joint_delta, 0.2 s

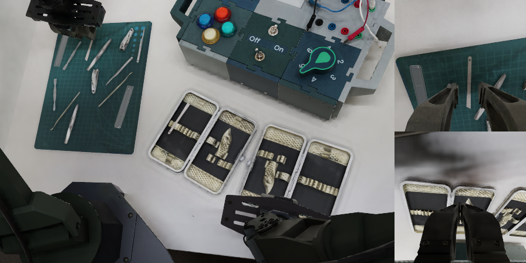R joints 90 15 45 -35 35 -49, 65 -4 51, 29 1 -96, 18 98 7, 0. L joints 14 33 12 -1 43 24, 417 392 30, 1 1 -100, -17 -99 -1, 22. Camera -4 -1 712, 28 19 -94, 5 -98 -18

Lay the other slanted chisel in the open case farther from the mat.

L500507518501486499501
